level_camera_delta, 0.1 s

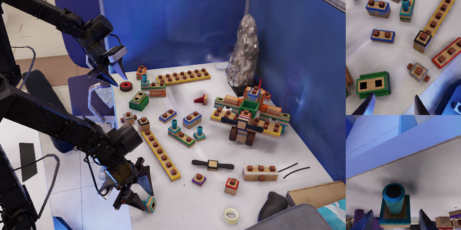R -67 710 522, 52 84 -17, 30 1 96, 50. L -179 601 935, 61 73 -31, -52 7 -85, 44. Camera 740, 0 63 78, 100 0 0

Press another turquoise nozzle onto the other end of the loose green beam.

R502503499501500499496 L500500500500500500501
